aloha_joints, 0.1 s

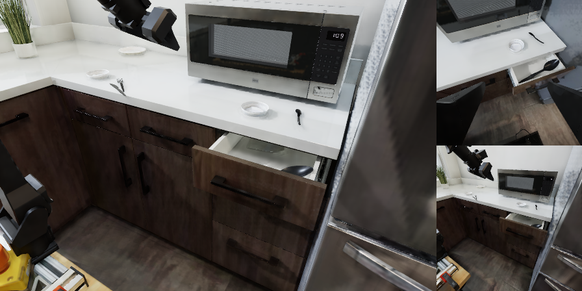R joints -1 85 108 -67 5 7, 370 -22 262, 71 -10 -69, -17 -99 -3, 86. Camera -62 -500 391, 68 50 -53, 60 -80 2
[-0.018, 1.477, 1.881, -1.171, 0.092, 0.123, 1.00]

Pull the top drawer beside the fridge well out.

[-0.042, 1.551, 1.781, -1.094, 0.196, 0.317, 1.00]
